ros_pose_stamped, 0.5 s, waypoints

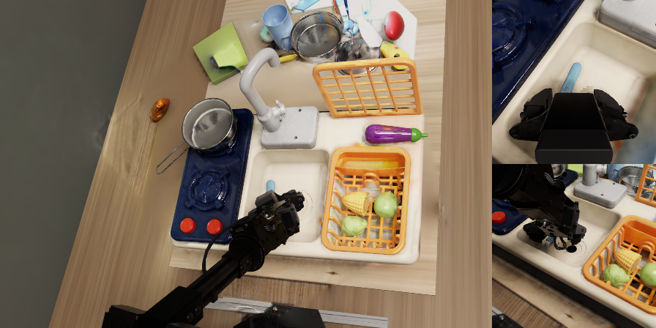R 232 36 -30, 47 32 -82, 54 -84 -3, 55. Camera 4 -250 700, 35 41 -84, 17 -91 -37
pose: {position: {x: 0.2321, y: 0.0360, z: -0.0299}, orientation: {x: -0.917, y: -0.265, z: -0.282, w: 0.095}}
gripper: {position: 0.0550}

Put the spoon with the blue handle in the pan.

pose: {position: {x: 0.2322, y: 0.0363, z: -0.0426}, orientation: {x: -0.917, y: -0.264, z: -0.283, w: 0.095}}
gripper: {position: 0.0560}
